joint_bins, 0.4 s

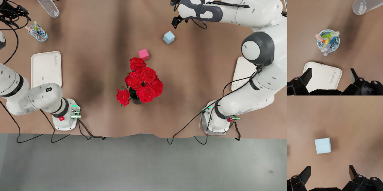R joints 15 17 11 -109 -3 126 -4, 556 -258 186, 0 1 -100, 53 -85 -1, 88. L joints 23 11 4 -111 -9 118 4, 528 770 225, 0 -14 -99, 47 -88 12, 89. Camera -158 -11 1122, 23 0 -97, 1 -100 0

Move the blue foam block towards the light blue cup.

133 140 130 131 123 135 128 253 131 134 129 130 125 131 130 255
